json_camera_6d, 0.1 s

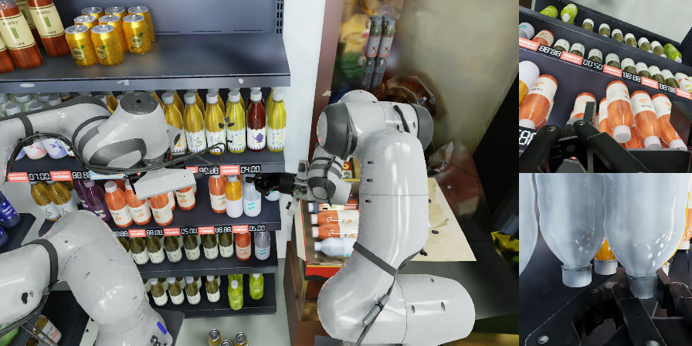R -30 14 1225, -92 -15 35, -36 63 -69, 30. L -267 52 952, -10 55 83, -92 26 -28, 74. Camera 1022, 0 -74 -68
{"right": {"position": [-0.030, 0.014, 1.225], "rotation": [0.112, 0.765, 0.634, -0.363, 0.625, -0.691], "gripper": 0.030}, "left": {"position": [-0.267, 0.052, 0.952], "rotation": [0.368, 0.795, -0.482, -0.924, 0.257, -0.283], "gripper": 0.074}}

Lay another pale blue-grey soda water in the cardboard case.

{"right": {"position": [-0.029, 0.013, 1.222], "rotation": [0.113, 0.765, 0.634, -0.363, 0.626, -0.690], "gripper": 0.000}, "left": {"position": [-0.267, 0.052, 0.952], "rotation": [0.368, 0.795, -0.482, -0.924, 0.256, -0.283], "gripper": 0.074}}
